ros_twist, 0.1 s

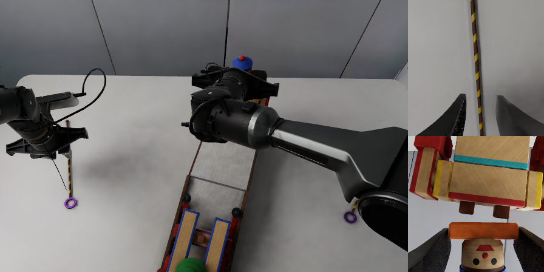R 433 -68 232, 85 -29 -44, 27 96 -11, 60. L 344 354 61, 17 5 -98, 30 -95 0, 27. Camera -35 5 665, 58 1 -81, 1 -100 0

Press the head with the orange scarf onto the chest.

right_twist: {linear: {x: 0.000, y: 0.000, z: 0.000}, angular: {x: -0.03, y: 0.02, z: -0.01}}
right_gripper: {position: 0.045}
left_twist: {linear: {x: 0.000, y: 0.000, z: 0.000}, angular: {x: 0.00, y: 0.00, z: 0.00}}
left_gripper: {position: 0.026}
